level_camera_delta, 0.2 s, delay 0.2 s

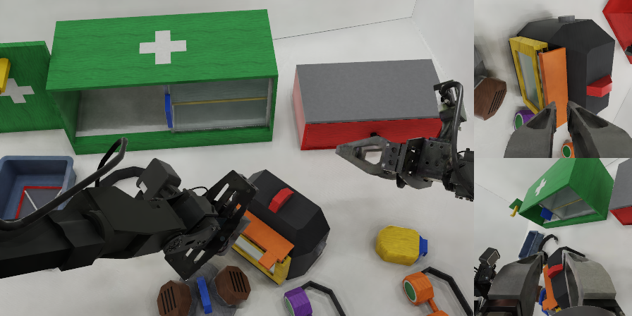R 157 603 410, -80 37 47, 56 75 35, 23. L 4 667 325, 40 82 41, 62 -57 54, 9. Camera 826, 0 83 55, 100 0 0

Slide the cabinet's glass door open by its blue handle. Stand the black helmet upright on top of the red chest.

R461519480484527466505 L435502599570507518511
